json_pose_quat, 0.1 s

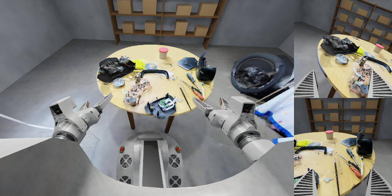R 213 -266 173, 93 -2 -38, -3 -100 0, 119. L 214 252 175, 93 -1 -38, 12 -94 33, 119. Base. Head 0 50. Camera -114 23 572, 65 0 -76, 0 -100 0
{"right": {"position": [0.213, -0.266, 0.173], "rotation": [0.007, 0.830, -0.011, 0.558], "gripper": 0.119}, "left": {"position": [0.214, 0.252, 0.175], "rotation": [0.104, 0.818, 0.143, 0.548], "gripper": 0.119}, "base": [0.000, 0.000, 0.000], "head": [0.000, 0.870]}

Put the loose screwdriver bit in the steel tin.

{"base": [0.010, 0.001, 0.004], "head": [0.000, 0.868]}
